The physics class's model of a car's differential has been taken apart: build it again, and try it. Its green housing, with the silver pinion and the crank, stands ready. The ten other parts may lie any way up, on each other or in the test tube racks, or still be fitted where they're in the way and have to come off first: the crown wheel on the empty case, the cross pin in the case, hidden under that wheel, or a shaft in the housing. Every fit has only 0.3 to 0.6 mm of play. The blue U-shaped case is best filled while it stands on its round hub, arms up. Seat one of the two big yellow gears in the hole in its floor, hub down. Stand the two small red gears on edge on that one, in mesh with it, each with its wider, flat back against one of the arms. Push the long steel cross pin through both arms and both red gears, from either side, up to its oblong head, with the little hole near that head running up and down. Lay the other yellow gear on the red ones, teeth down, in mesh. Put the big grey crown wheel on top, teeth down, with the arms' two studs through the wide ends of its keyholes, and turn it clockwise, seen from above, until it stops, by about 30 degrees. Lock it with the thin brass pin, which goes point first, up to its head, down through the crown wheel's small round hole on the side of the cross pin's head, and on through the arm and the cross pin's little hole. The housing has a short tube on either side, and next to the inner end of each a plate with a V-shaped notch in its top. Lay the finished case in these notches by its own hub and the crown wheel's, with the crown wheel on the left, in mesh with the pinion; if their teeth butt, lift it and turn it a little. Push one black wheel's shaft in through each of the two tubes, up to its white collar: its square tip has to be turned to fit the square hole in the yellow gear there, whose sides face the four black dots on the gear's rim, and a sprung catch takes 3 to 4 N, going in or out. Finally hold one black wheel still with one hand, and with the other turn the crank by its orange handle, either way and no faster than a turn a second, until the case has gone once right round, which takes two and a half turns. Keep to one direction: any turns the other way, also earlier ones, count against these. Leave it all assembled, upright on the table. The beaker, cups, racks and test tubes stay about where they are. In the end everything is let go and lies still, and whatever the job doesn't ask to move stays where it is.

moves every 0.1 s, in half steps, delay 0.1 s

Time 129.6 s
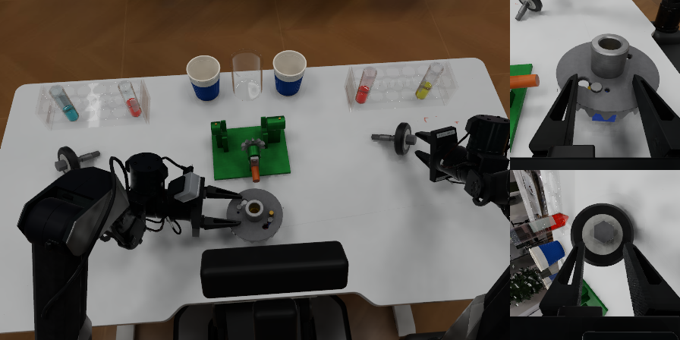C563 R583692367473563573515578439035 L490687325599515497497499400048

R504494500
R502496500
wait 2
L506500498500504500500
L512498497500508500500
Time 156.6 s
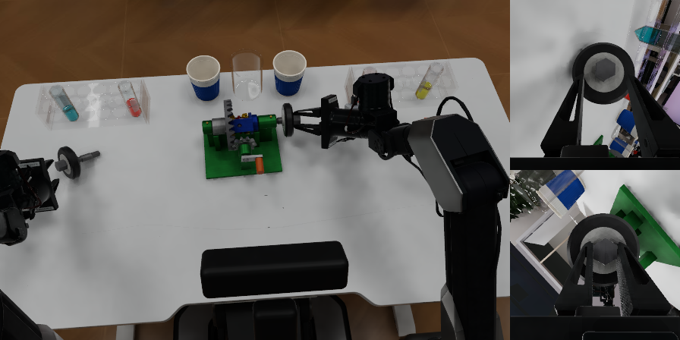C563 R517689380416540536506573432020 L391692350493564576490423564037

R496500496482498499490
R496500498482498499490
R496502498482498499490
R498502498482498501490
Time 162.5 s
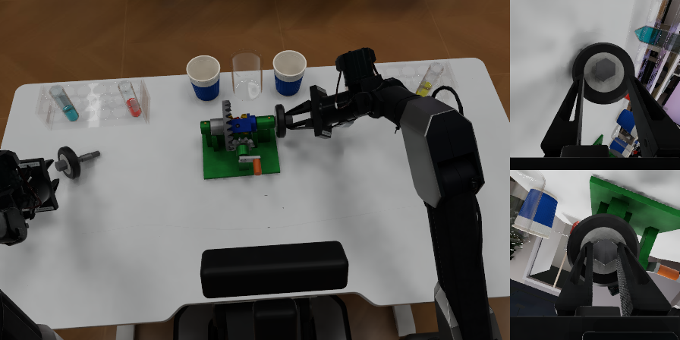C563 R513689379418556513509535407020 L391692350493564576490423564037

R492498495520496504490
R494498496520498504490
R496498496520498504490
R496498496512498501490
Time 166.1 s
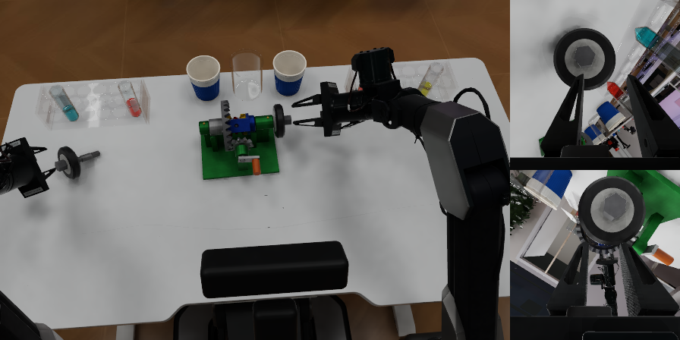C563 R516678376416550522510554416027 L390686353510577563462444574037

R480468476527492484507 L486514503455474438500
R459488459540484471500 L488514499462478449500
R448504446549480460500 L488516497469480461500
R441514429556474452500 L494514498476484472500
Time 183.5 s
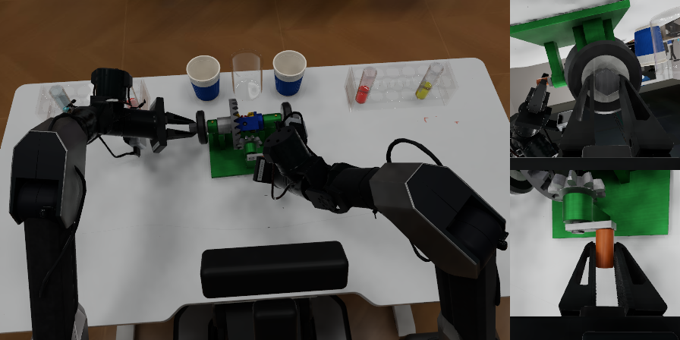C563 R500690352460572556590542511015 L463688374584548523486477596020

R452458494504500506490 L506498498
R438476495503498508490 L504498498
R428492494503496510490 L506498496
R438526495502496504490 L506498496
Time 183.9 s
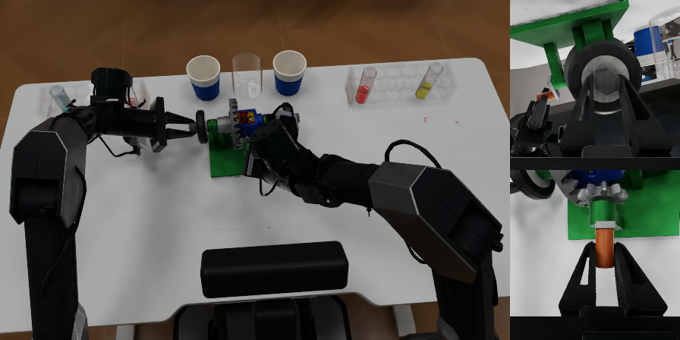C563 R494684351460571557590543510016 L463688374584549524487476596020

R464548495 L504498496
R490554497 L504498496
R506552500 L504498498
R526542504 L504498498
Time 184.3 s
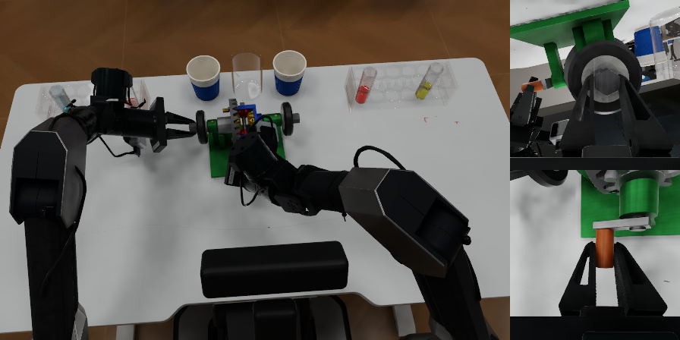C563 R487692350458571557589544511015 L463688374584549523487477596020

R540534507 L504498498
R552514508 L504498498
R558500508 L504498498
R552478508
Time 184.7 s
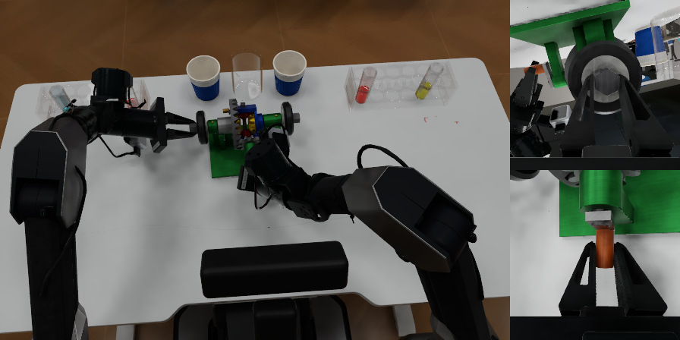C563 R493697351457570557589545512015 L464688373584548523487477597020

R546460508
R524444506
R506436504
R480440500504502504490
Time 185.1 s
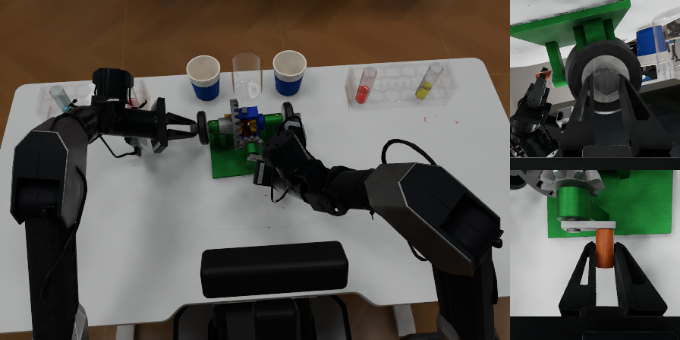C563 R501692352460572556590541511016 L464688373585548522487478597020

R462446497504500506490
R442462496503500508490
R428472496505498510490
R426502494503496510490
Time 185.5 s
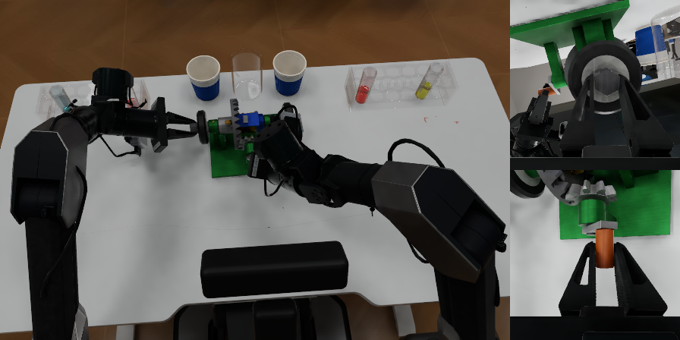C563 R497685351461572557591541509016 L464688374585548523487476596020

R446534496
R476546498
R490550499
R512544503
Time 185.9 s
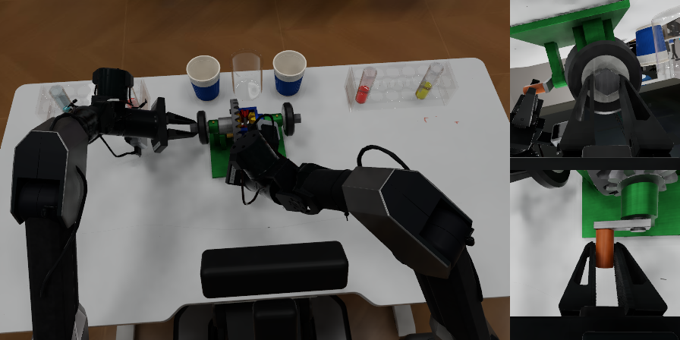C563 R488691350459571557590543511016 L464688374585548523487477596020

R526540506
R538524507
R549514510
R555494510
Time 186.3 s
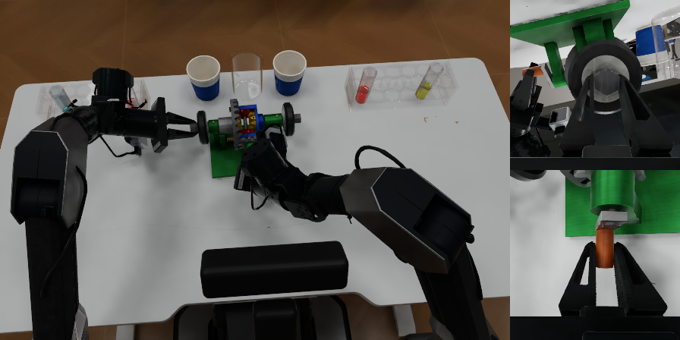C563 R492696350457570557589545511015 L464688373585548523487477597020

R553474510
R538456507
R522442506
R496438504
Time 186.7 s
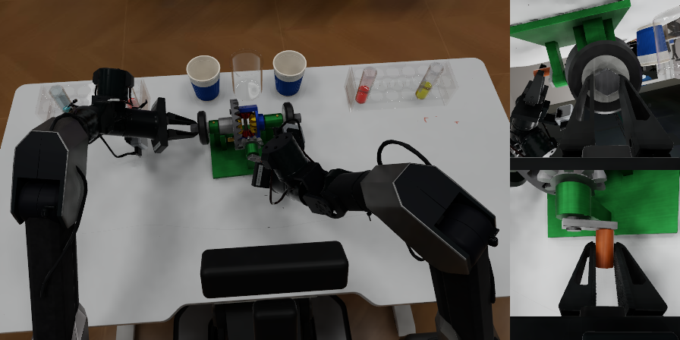C563 R500694351459572556590542511015 L464688373585548522487478597020

R476438500
R456450499504500506490
R438460497505498508490
R426480496505498510490
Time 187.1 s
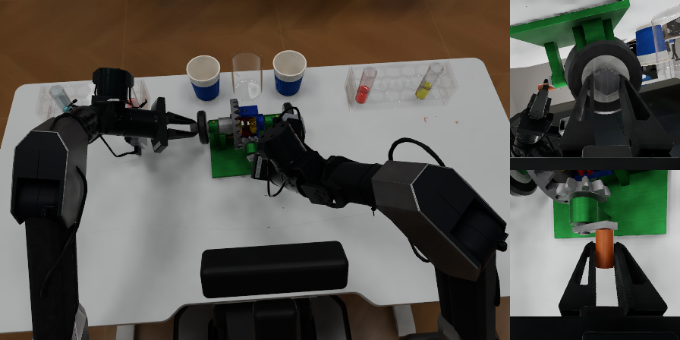C563 R500687351463574556592539508016 L464688374585548523487476596020

R420500494505496512490
R442536496504496504490 L504500496
R476546496 L504500496
R490532499
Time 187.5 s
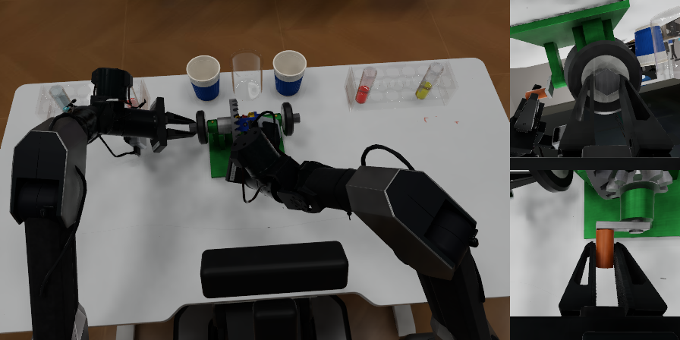C563 R487688350458570557589544511015 L464688374584548523487477596020

R500522502
R508520501
R508518503
R508516503
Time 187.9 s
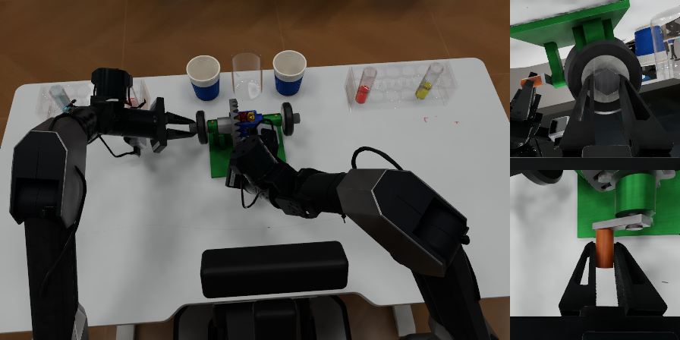C563 R487692350458570558589544511015 L464688374584548523487477596020

R508514503
R510512503
R514512503
R516514505
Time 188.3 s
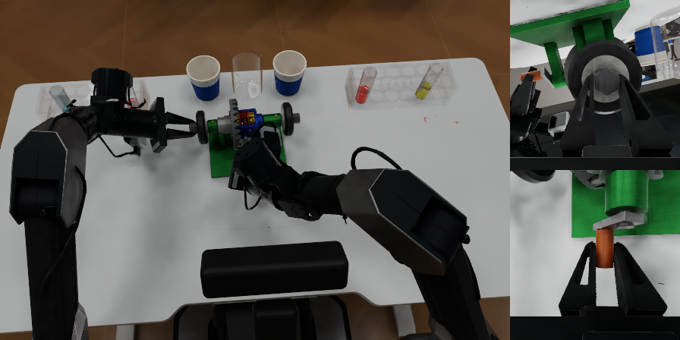C563 R489694350458570558589544511015 L464688374584548523487477596020

R512510503
R508506503
R506504502
R506504502
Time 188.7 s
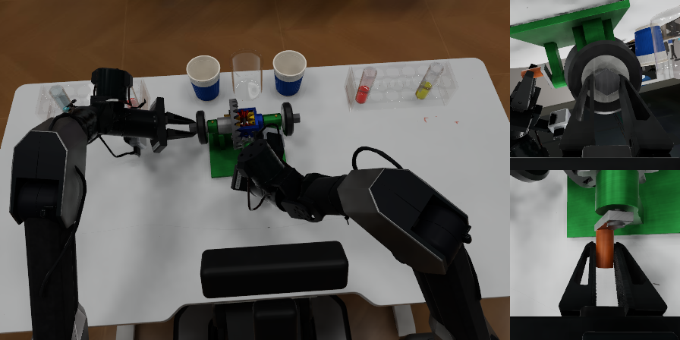C563 R490696350458570558589544511015 L464688374584548523487477596020

R506504502
R504502502
R502502502
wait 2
R502502502498500500514 L502500500500500500514
R502502502498500500514 L502500500500500500514
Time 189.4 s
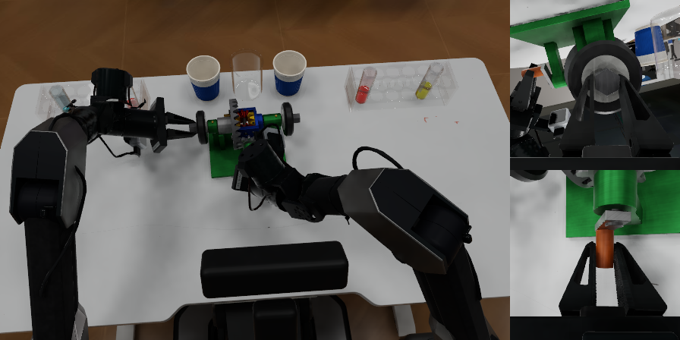C563 R490696350458570558589544511016 L464688373585548523487477596021

R502500502500500500511 L500502500500500500511
R496494496 L492512503
R496494496 L494512504
R498496498 L494508504
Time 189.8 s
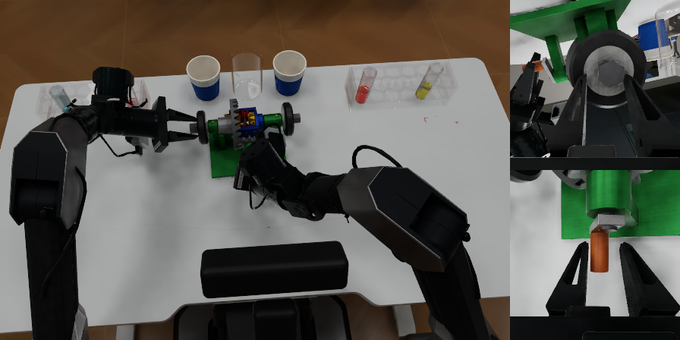C563 R491697351459571558589543511028 L465687373586547522488477597032

R498496498 L494506504
R498496498 L494506504
L494506504
L496504502
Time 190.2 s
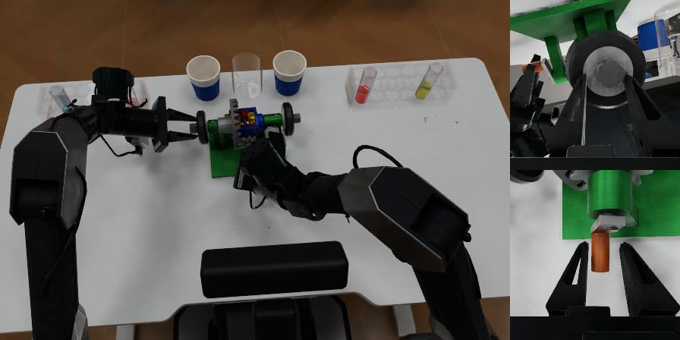C563 R491696351458570558589544511028 L465687373586547522488477596032

L496502502
L496500502
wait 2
R509486487 L476488494
R518470475 L455476488
R524460474 L429460486
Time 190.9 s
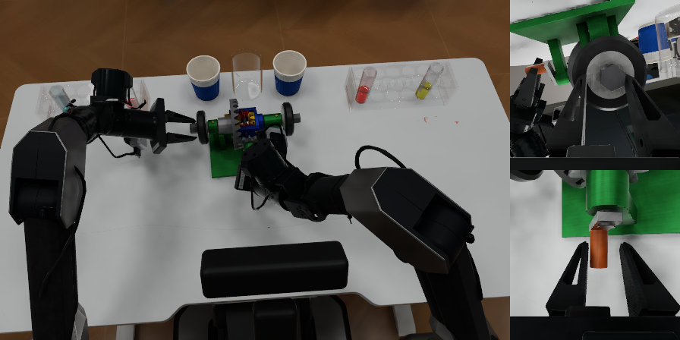C563 R492695350458570558589544511028 L462688372585548521488478597032

R528462478 L419448486
R555470488 L433456489
R581470496 L452468492
R610468500 L480482496
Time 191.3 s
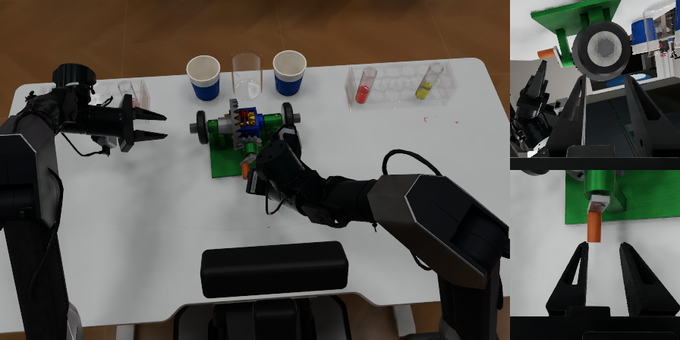C563 R499688345457570557589544513028 L449680369585548522487478597032

R625468498 L494492500
R615476491
R597482485
R567490487
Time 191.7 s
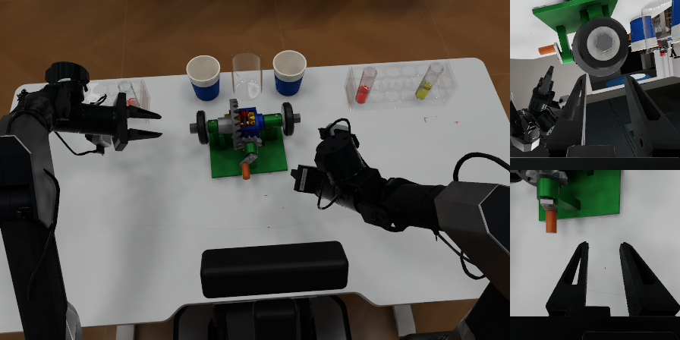C563 R520683343457570557589544512028 L447679369585548522487477597032

R549494492
R524496496
R512500501
R504500502
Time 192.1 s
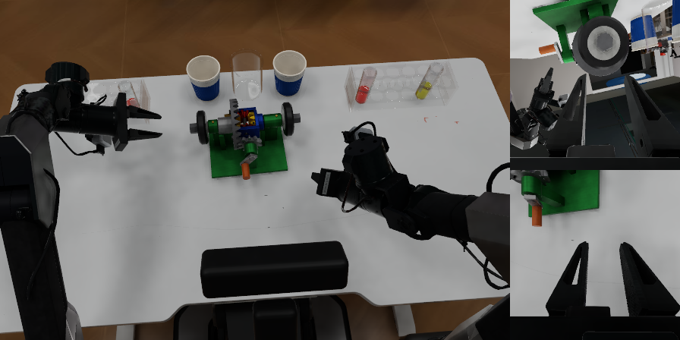C563 R528682342458570557589544512028 L448679369585548522487477597032

R504502502
hold
hold
hold
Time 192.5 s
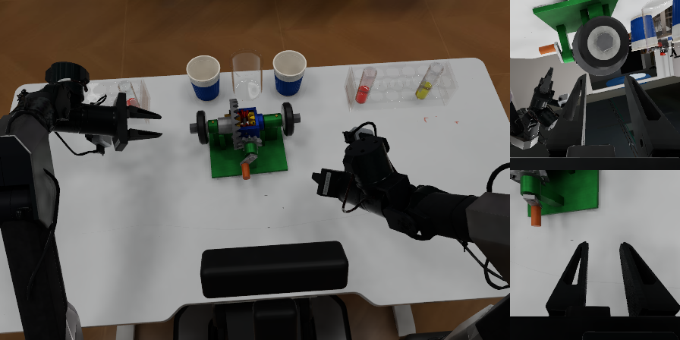C563 R528682342458570557589544512028 L448679369585548522487477597032

hold
hold
hold
hold
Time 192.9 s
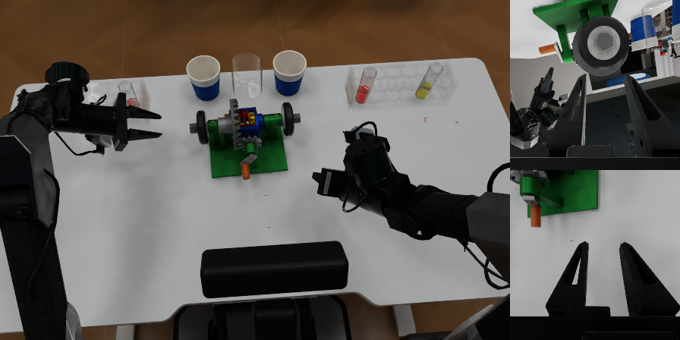C563 R529682342458570558589544511028 L448679369585548522487477597032

hold
hold
hold
hold
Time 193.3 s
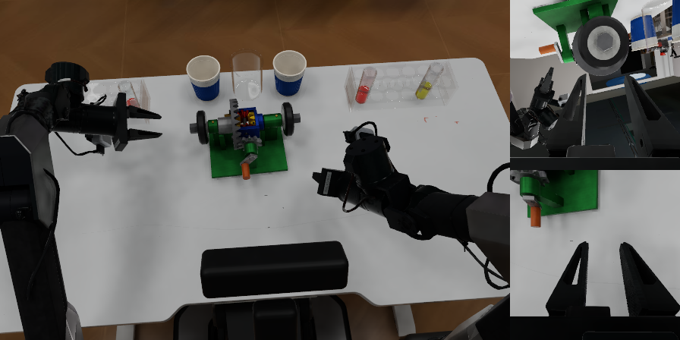C563 R529682342458570558589544511028 L448679369585548522487477597032

done
